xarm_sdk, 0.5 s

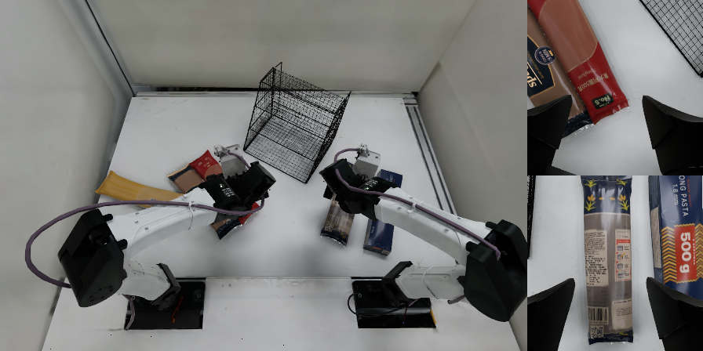R 265 -216 90, 63 -33 -70, -42 -91 6, 88. L 264 105 118, 73 9 -68, 24 -96 12, 88. Camera -109 45 854, 50 0 -87, -1 -100 0
right.set_servo_cartesian([264.9, -215.8, 89.7, 175.5, -45.1, -21.5])
right.set_gripper_position(850)
left.set_servo_cartesian([264.4, 104.9, 118.2, 169.6, -46.2, 21.7])
left.set_gripper_position(850)

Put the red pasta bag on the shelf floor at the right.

right.set_servo_cartesian([275.6, -216.8, 107.9, 178.5, -49.1, -26.1])
left.set_servo_cartesian([297.0, 142.5, 116.7, 177.5, -49.1, 35.5])
